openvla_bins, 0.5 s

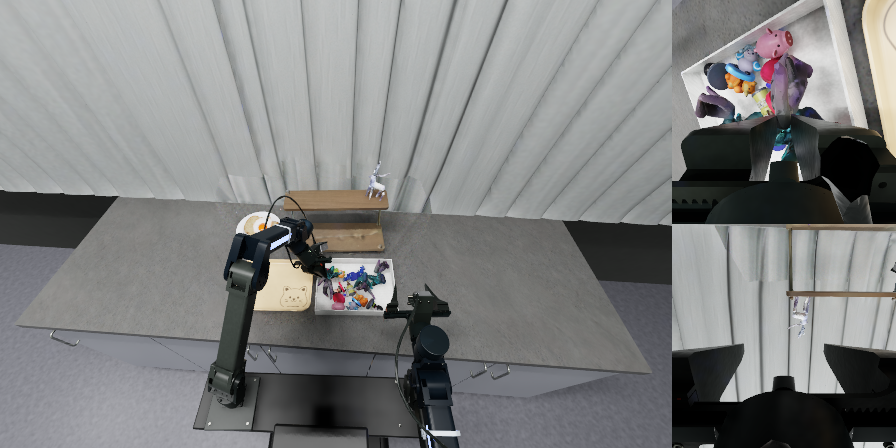R 212 183 768, -1 -73 68, -100 2 0, 84. L -45 188 983, 52 72 46, -76 15 63, 11. Camera 987, 0 -63 -77

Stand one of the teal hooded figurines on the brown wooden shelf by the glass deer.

128 128 128 128 128 128 255 136 100 130 199 148 131 0
